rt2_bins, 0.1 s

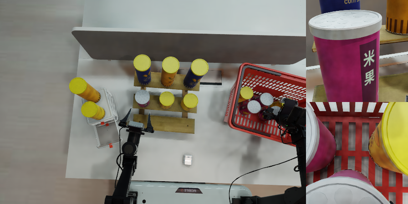R 466 -429 102, 46 -12 -88, -25 -97 0, 67. L 432 266 177, 98 -17 -6, -17 -99 0, 87. Camera 315 193 1079, 19 1 -98, 4 -100 -1

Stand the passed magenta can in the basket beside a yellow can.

0 128 128 126 128 128 128 181 138 127 127 128 128 128 0
